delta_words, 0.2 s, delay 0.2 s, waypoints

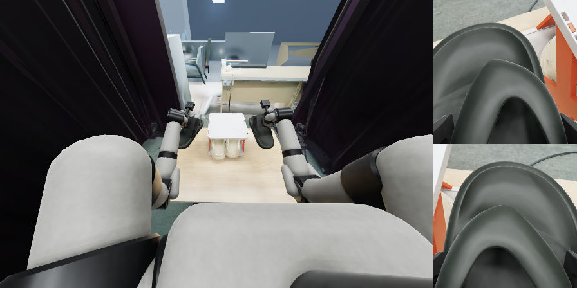R 260 436 608, -6 67 74, 100 -2 9, 81. L -137 445 604, 28 68 68, 93 -1 -38, 69. Base. Camera 640, 0 72 70, 100 0 0

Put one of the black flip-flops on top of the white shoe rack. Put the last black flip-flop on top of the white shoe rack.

R up 40 away 36 tipaway 0 close 39 L right 70 up 50 away 30 tipaway 1 ccw 6 close 39
